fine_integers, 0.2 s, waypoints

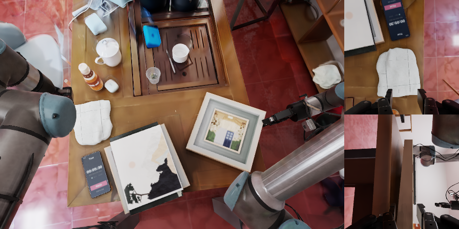R 373 -401 34, -19 97 -14, 0 14 99, 38. L 473 318 232, 1 0 -100, 0 100 0, 43. Camera 201 0 851, 30 -4 -95, -13 -99 0
37323,-40054,3398,1907,-22613,-19621,3797,47264,31825,23207,-53,31359,17,4347

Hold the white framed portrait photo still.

37233,-39633,3292,1921,-22546,-19680,3824,47262,31840,23152,-55,31359,16,4337
